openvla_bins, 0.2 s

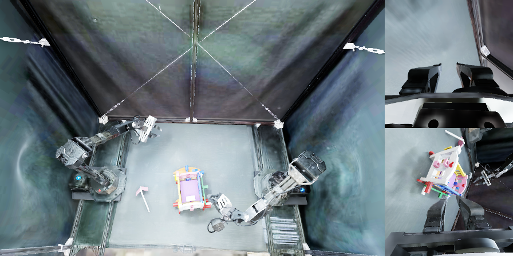R 88 345 1001, -66 -9 75, -41 -79 -45, 22. L -200 28 1229, 50 18 85, 41 -91 -5, 26. Camera 1215, 2 -47 -88

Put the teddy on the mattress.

128 128 128 128 128 128 94 94 117 142 93 94 75 108
